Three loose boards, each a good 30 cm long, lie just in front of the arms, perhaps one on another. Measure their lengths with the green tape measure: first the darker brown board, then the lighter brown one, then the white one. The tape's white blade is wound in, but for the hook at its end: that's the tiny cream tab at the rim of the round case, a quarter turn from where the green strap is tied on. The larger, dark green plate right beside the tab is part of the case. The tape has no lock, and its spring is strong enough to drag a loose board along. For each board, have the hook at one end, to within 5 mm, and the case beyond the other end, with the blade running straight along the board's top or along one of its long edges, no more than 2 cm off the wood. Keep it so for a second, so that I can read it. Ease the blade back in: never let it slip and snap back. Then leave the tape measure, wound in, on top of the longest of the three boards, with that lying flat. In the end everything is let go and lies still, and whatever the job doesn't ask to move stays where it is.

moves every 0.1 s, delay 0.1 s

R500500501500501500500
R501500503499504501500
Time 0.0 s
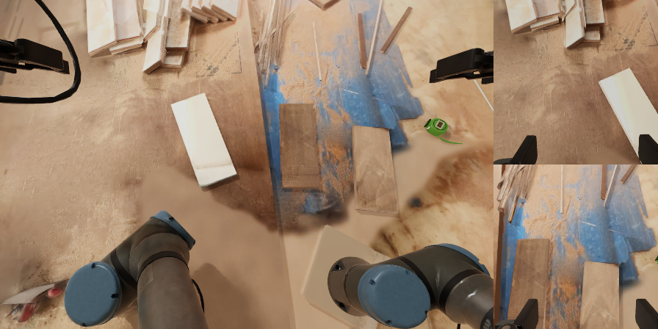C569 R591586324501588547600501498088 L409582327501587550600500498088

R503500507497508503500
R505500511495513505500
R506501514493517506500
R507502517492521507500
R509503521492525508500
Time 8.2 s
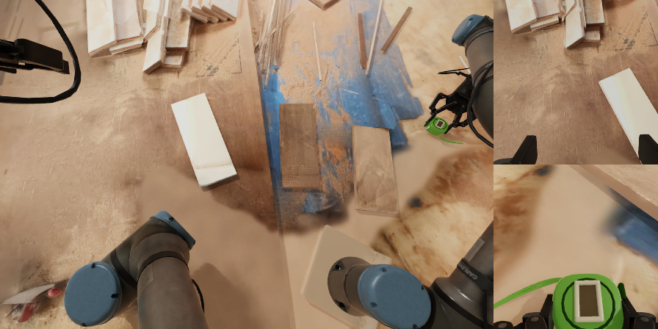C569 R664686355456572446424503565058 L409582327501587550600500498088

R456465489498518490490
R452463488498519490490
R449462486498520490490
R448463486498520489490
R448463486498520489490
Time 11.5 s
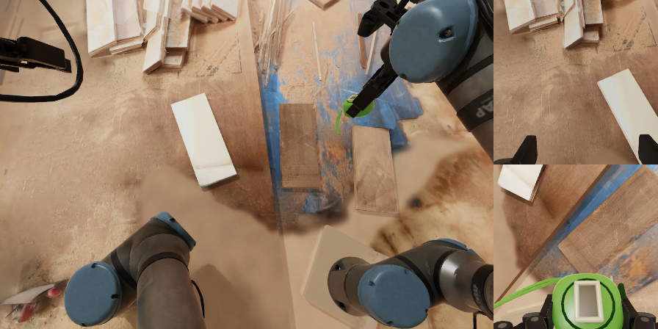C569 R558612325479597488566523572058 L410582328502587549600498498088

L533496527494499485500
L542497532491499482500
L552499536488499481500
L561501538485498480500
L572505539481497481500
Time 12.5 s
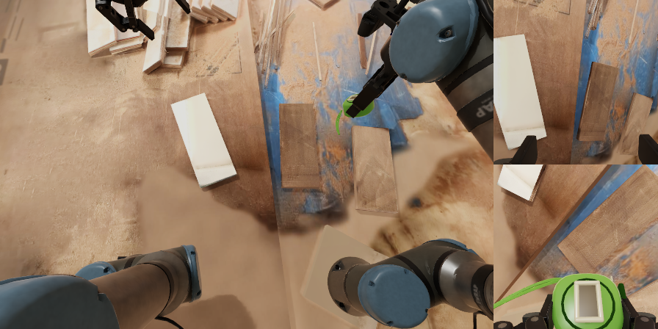C569 R558612325479597488566523572058 L467586356546589507586454522088

L616533502469496497500
L616536491469496501500
L613539481470497504500
L607540473472498507500
L598540467475498508500
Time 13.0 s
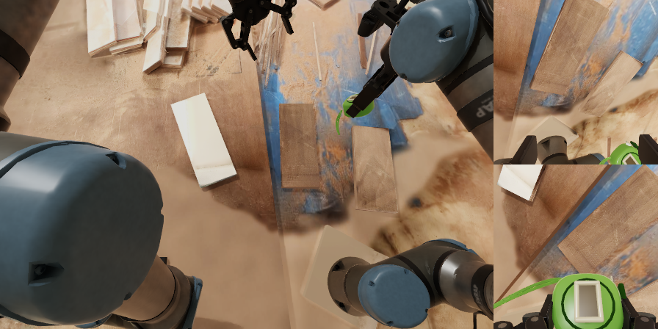C569 R558612325479597488566523572058 L518602354547582468583469546088

L587538463478498509500
L574535463481498510500
L559530467485499509500
L544523473489500507500
L526514483493500504500
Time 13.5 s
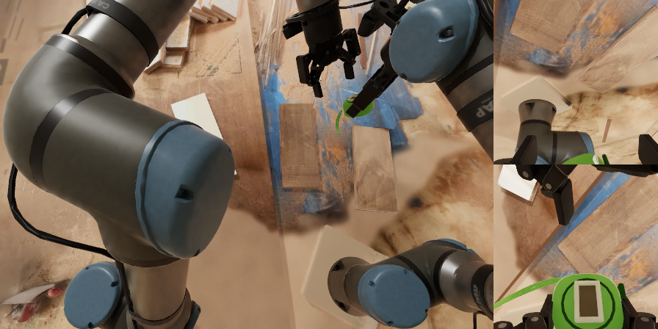C569 R558612325479597488566523572058 L552617339538575445584497553088

L512506492497500502500
L503502498
hold
hold
hold
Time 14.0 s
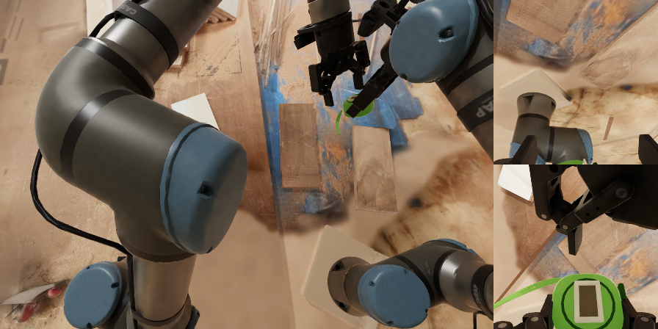C569 R558612325479597488566523572058 L557620336536573442584501554088

hold
L502497498500500500460
L503493496500500499460
L504492495500500499460
L503492495500500499460
L502496497500500500460
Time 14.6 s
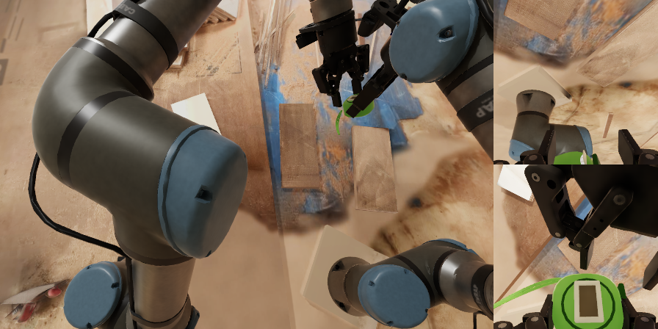C569 R558612325479597488566523572058 L558618334536573442584501554053

L501497498500500500465
L501498500500500500474
L500499500500500500489
hold
hold
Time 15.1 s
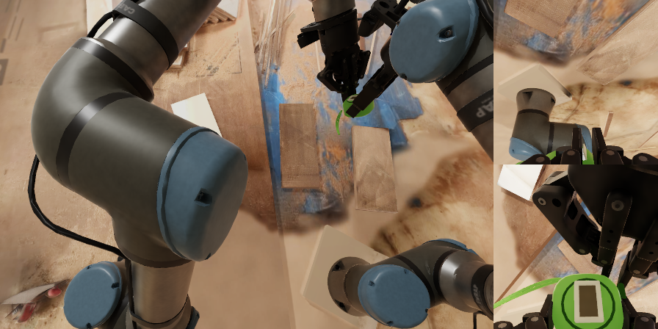C569 R558612325479597488566523572058 L558617334536573442584501554012

hold
hold
L500500500500500500488
L500500500500500500488
L500500500500500500488
hold
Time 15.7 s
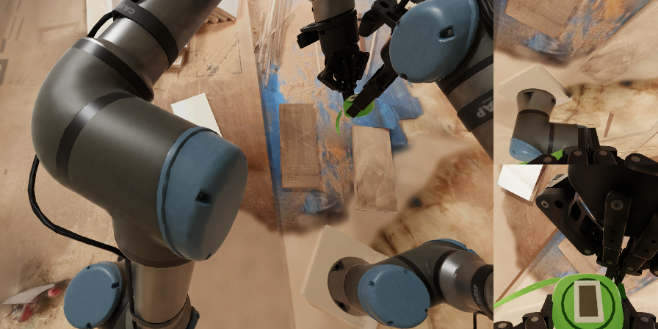C569 R558612325479597488566523572058 L558617334536573442585501553003

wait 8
R498501499 L503500501
R496501498 L504500503
R491503495 L509502506
R488505493 L512503507
R487506492 L514504507500499500498
R490509493501498500490 L510508508501497501498
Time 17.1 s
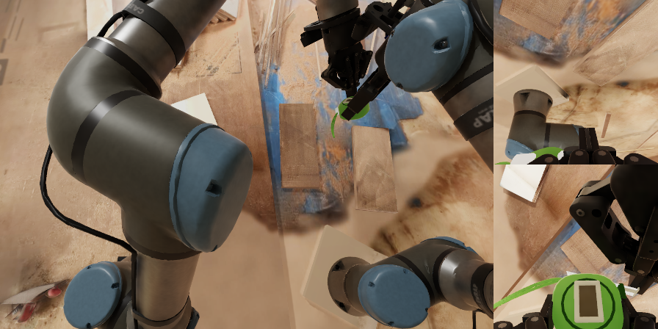C569 R555612324479597488566523572058 L561618336536573442584501554002

R491511494502496501490 L507510509503495502499
R491514494502494501490 L506513510504494503499
R491513494502494501490 L505512511504494503499
R491513493502494501490 L505512511503494503499
R491512494503495501490 L504511510503494502499
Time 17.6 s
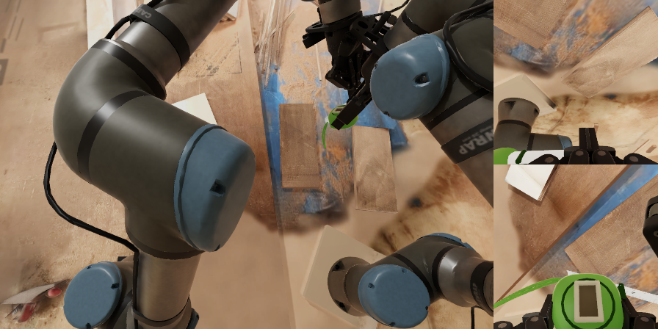C569 R551617321478597489560522577058 L564623340538577448580501560002

R493513494502495501490 L503512509503494503499
R494514494502495501490 L502512509504494503499
R495514494502494502490 L502512510503494503499
R494515493503494502490 L501513510503494503499
R494515493502494502490 L501513511503494503499
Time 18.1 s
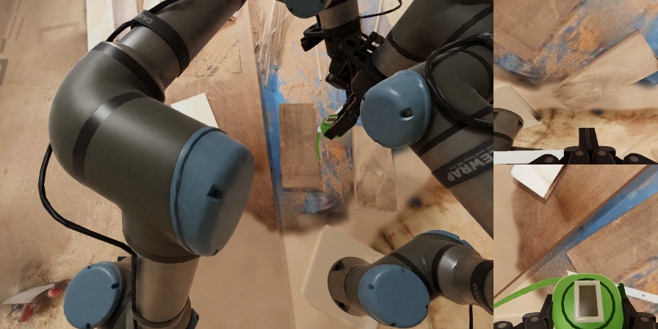C569 R548623318477597491553520582058 L566628345540581456574501568002

R494514493502495501490 L501514511503494503499
R495514494502495501490 L501513511503494503499
R496514493502495501490 L500513510503494503499
R497515493502494501490 L500514510503494503499
R497515493502495502490 L499514510503494503499
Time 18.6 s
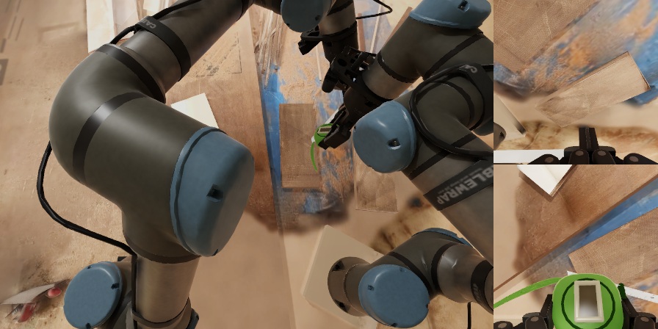C569 R545629316476597493545518587058 L566634350540584464567501574002

R496514493502495502490 L500513510503494504499
R497514493502495502490 L499513510503495504499
R497514493502495501490 L499513510503495503499
R498515493502495502490 L498515510502495503499
R498515492501495502490 L498516510502494503499
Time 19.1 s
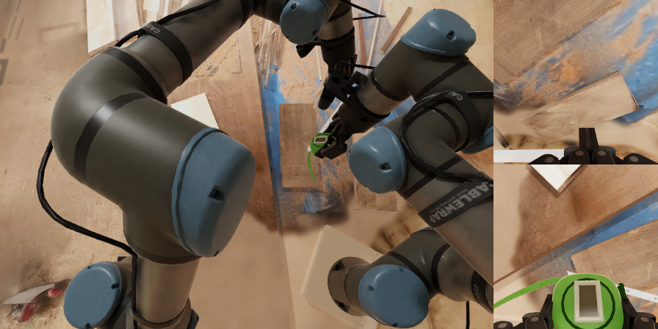C569 R544635313474596494538516591058 L566639354539588471560500580002

R498515492501495502490 L498515511502494504499
R499515492501495501490 L497516511502494504499
R499514492502495502490 L497515511502494504499
R499513493501495502490 L498514509502495503499
R499513493501495502490 L497514509502495503499
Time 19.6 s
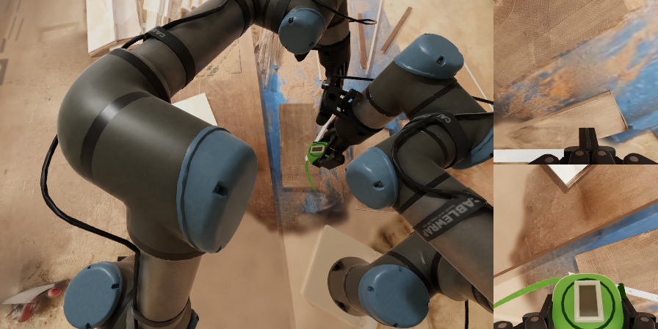C569 R543642309472596494530515594058 L565645359536590477552500585002

R500514493501496501490 L497515509501495503499
R500516491501495502490 L496516510501495504499
R500515492501495502490 L496516510501495504499
R500515492501495502490 L496516511502495504499
R501515492502496502490 L496515511502494503499
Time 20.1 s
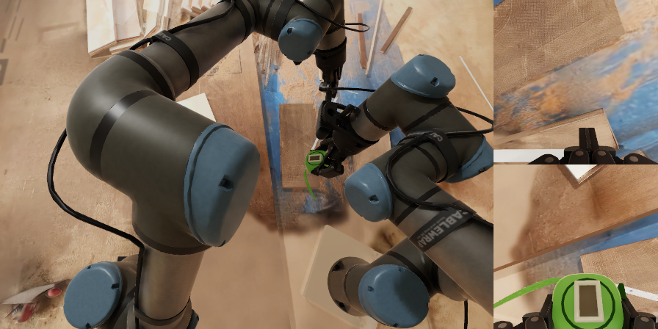C569 R543648306469595493522514597058 L563651363533593482546500589002

R501514491502496502490 L496515510502495504499
R501514492501495502490 L495515509501495504499
R502514492501495502490 L495515510501495504499
R502515492501495502490 L495515510501494503499
R503516491501496502490 L494516510502494503499
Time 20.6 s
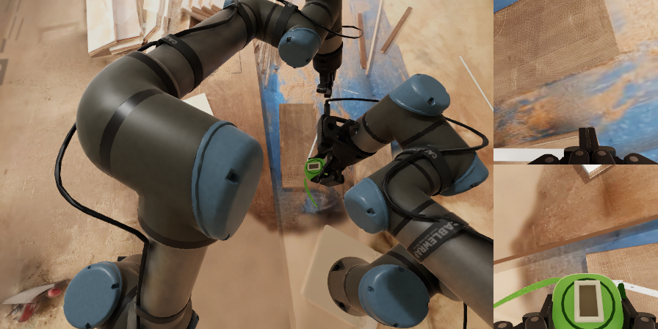C569 R543654303467594494515512598058 L562657367530595487538500592002

R502515492500496502490 L494516510501495504499
R502515492500496502490 L494516510501495504499
R502515493501495502490 L494515510501495504499
R503516492501495501490 L493514509502495503499
R504516492500495502490 L493515509501495504499
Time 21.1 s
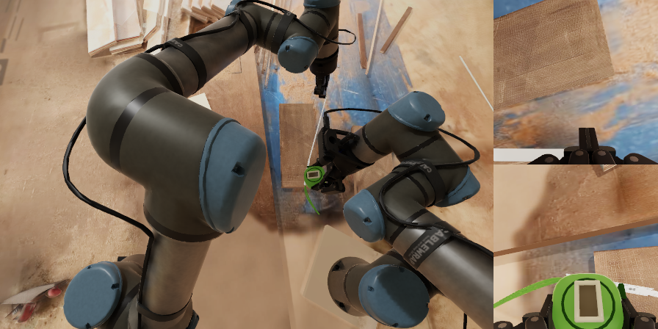C569 R544660299464593493508510599058 L559662372526596492531500595002

R504516492500496502490 L492516509501495504499
R505516492500496502490 L493516509500495504499
R504516492500496501490 L493515509501495503499
R504516492500496501490 L492516509501495503499
R504516492500496502490 L492515510501495503499
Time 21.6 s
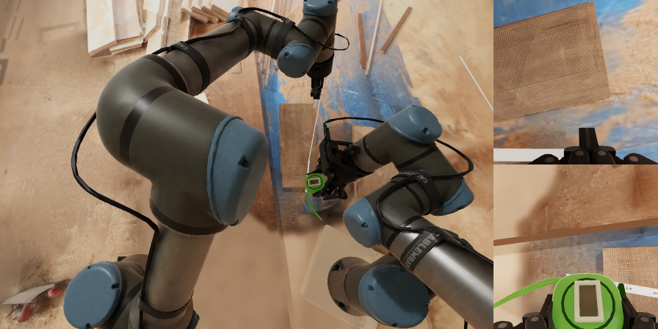C569 R546666296462592491500509600058 L557669375521598495523500597002

R504514493500496502490 L492515509500495504499
R505514493500496502490 L493514508500495504499
R505515493500496501490 L492514508501495504499
R506517493500497501490 L492515508501496503499
R505516493500497501490 L492516507500496503499
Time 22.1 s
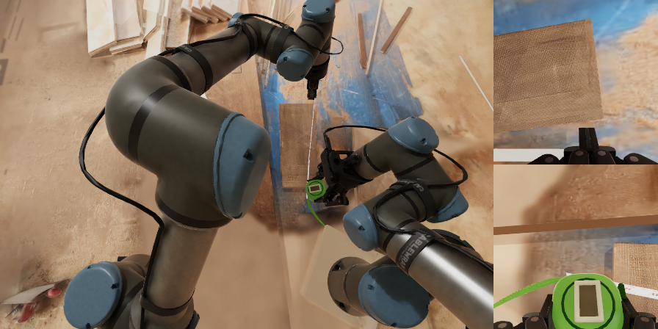C569 R548672293460591490494508599058 L554674378517599497516500599002

R505516493500497502490 L492515507500496503499
R505514493500496502490 L492514507500496503499
R504513494499497501490 L493512507501496503499
R504512495499497501490 L494511506501497502499
R503511495 L495509506501497502499
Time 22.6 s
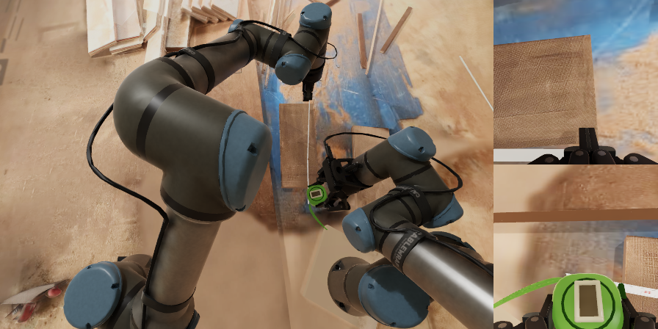C569 R549678291458590488488507599058 L551680381513599498510500599002

R503510496500498501490 L495509504
R503508496 L495509504500497502499
R503508497500498501490 L496508503
R503508496 L496509503
R502508497 L497507502500499501499
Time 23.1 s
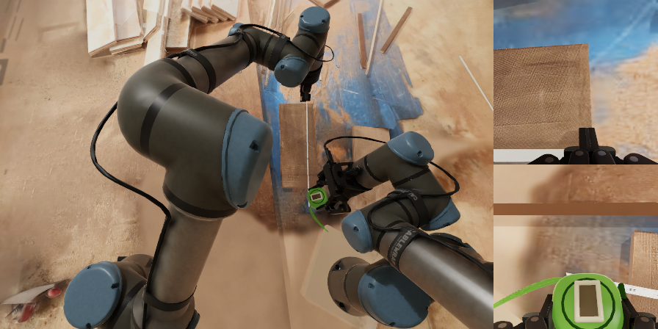C569 R550681290457590488486507599058 L549683382511599500507500600002

R502507497 L496508502
R502507498499499500490 L496507502500498502499
R502506497 L497507502
R502506497 L497506503
R502505498 L498505502
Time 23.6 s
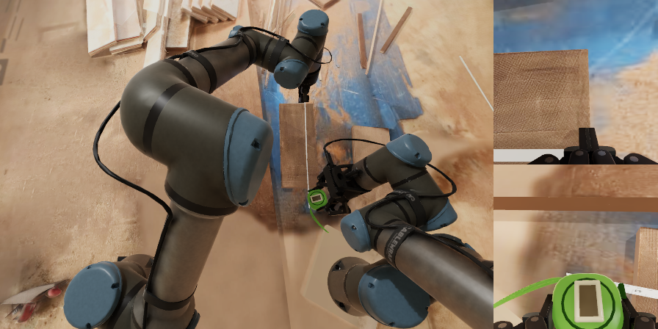C569 R551684289457589487484507598058 L548685383510600500505500600002

R502505498500499500490 L498504502
R502504498 L497504502500499501499
R501504497 L497505502
R501504498 L497505502
R501505498 L498504502
